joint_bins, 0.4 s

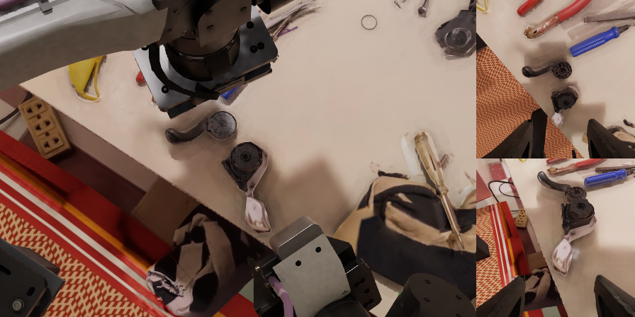R joints 6 57 11 -9 -45 -46, 185 -70 63, 32 75 -58, 92 -39 0, 51. L joints -27 98 83 -76 1 -86, 271 68 152, -1 -1 -100, 85 -52 -1, 39. Camera 131 -56 784, 15 10 -98, 54 -84 0

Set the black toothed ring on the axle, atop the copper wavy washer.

128 128 128 128 128 128 148 128 129 129 128 128 128 113
